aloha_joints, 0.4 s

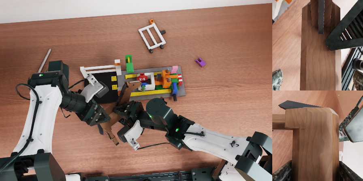R joints 47 88 34 28 -21 -78, 230 98 145, 29 86 -42, 48 25 84, 50. L joints 2 90 68 -77 38 51, 241 154 170, -12 -62 -78, -68 -52 52, 79. Camera 49 61 910, 33 -4 -94, -8 -100 1
[0.028, 1.576, 1.185, -1.347, 0.659, 0.891, 0.82, 0.829, 1.541, 0.593, 0.494, -0.361, -1.362, 0.52]

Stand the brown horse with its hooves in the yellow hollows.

[-0.015, 1.567, 1.086, -1.253, 0.680, 0.827, 0.81, 0.829, 1.541, 0.593, 0.494, -0.361, -1.362, 0.37]
